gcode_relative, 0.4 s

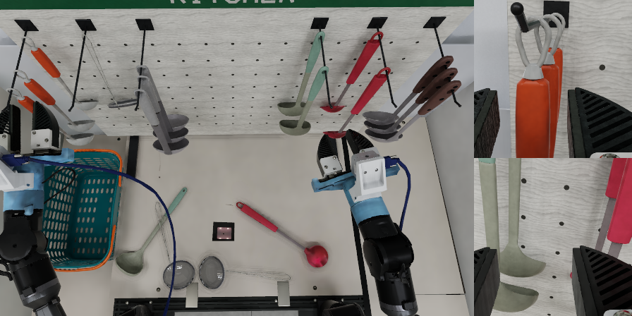R 390 -222 420, 96 15 -23, 18 -98 9, 40. L 425 382 504, 99 8 14, 8 -100 3, 36. Camera 148 4 1021, 32 -2 -95, -2 -100 1

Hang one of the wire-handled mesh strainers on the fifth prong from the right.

T1 G91 G1 X-7.4 Y25.8 Z-41.5 A-3.9 B8.1 C4.3 S41.2
T2 G91 G1 X-36.6 Y-2.9 Z-14.7 A-0.5 B2.5 C-0.5 S31.7
